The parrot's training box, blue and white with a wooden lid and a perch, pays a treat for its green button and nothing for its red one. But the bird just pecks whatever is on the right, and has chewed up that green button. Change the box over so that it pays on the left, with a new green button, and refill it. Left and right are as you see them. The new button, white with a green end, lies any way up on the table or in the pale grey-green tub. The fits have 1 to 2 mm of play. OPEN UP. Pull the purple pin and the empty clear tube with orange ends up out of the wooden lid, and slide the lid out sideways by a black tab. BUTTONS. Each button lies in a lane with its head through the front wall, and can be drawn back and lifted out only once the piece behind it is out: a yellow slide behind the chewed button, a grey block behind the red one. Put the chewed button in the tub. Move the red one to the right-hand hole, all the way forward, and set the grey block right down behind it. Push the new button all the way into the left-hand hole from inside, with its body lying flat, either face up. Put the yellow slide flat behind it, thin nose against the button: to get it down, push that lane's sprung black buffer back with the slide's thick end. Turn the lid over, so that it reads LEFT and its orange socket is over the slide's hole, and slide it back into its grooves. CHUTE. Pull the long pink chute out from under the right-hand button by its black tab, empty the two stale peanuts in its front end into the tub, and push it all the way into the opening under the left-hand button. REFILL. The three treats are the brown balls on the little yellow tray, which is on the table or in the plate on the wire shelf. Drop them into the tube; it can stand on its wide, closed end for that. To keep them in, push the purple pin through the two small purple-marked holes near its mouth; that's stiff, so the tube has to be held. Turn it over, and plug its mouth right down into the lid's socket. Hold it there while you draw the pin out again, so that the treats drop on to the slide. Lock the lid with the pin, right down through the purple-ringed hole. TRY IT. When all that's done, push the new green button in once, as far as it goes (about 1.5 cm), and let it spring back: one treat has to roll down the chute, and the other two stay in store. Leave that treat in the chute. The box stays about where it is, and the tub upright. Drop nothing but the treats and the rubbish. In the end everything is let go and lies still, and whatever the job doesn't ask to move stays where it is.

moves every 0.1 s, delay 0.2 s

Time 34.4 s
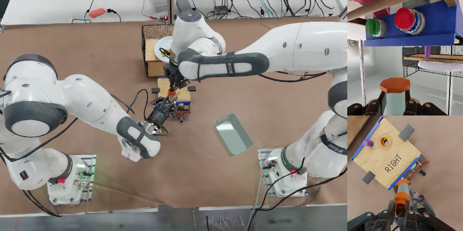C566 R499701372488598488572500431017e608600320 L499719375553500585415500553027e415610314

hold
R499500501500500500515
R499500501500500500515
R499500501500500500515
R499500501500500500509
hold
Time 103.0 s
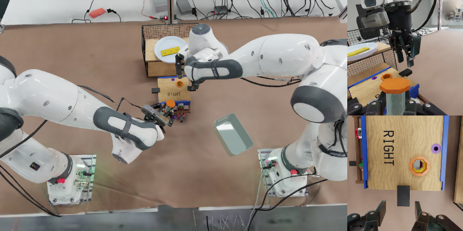C566 R525732396500600500493500600049e594607321 L495720361551534579582510443027e396599304

L453487498485490499490
L457494500485490499490
L459497501484490500490
L467496502489492500490
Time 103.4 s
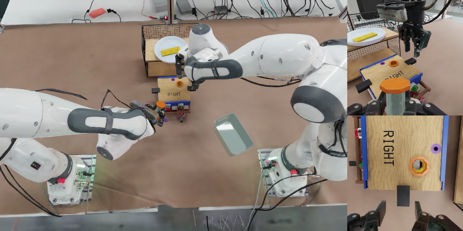C566 R525732396500600500493500600049e594607321 L484716357547549573584500445027e384595286

L471495503491493500490
L474496502492494500490
L475497501492494501490
L476496502493494501490
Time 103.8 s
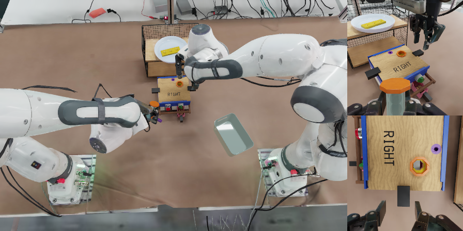C566 R524732396500600500493500600049e594607320 L477716357543558569587494450027e381595283

L478495503494494501490
L478495502494495500490
L478495502494495500490
L480495501495495500490
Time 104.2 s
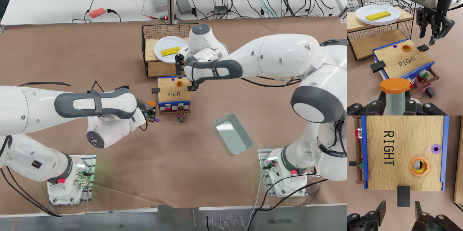C566 R524732396500600500493500600049e594607320 L474717358541564565588492453027e380595282

L483494500497496500490
L486493499499497500490
L488493498499497499490
L489493498500497499490
